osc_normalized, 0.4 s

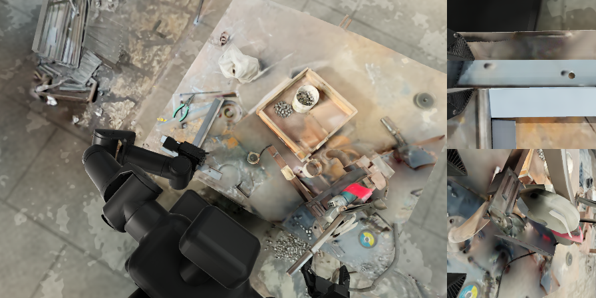R 272 -335 231, 80 20 -56, 24 -97 1, 108. L 219 259 12, 0 0 -100, 97 23 0, 36. Camera 133 33 1273, 17 14 -98, 66 -75 0

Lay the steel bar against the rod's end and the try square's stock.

[0.000, 0.000, 0.000, 0.000, 0.000, 0.000, -1.00, 0.001, 0.001, -0.001, -0.006, 0.005, -0.009, 0.10]
